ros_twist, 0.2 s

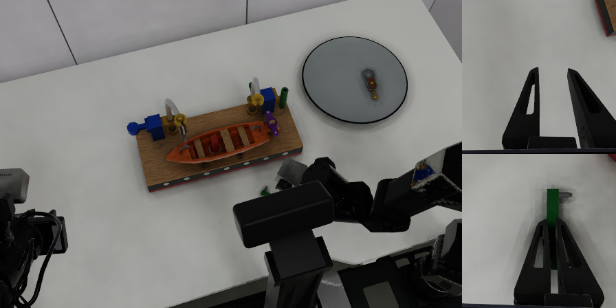R 205 -87 14, 49 51 -70, 71 -71 -2, 10. L 224 303 185, 69 -17 -71, -23 -97 0, 29. Camera -105 101 902, 43 -13 -89, -28 -96 0

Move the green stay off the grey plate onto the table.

right_twist: {linear: {x: 0.001, y: 0.000, z: -0.003}, angular: {x: 0.00, y: 0.00, z: 0.00}}
right_gripper: {position: 0.000}
left_twist: {linear: {x: 0.000, y: 0.000, z: 0.000}, angular: {x: 0.00, y: 0.00, z: 0.00}}
left_gripper: {position: 0.029}
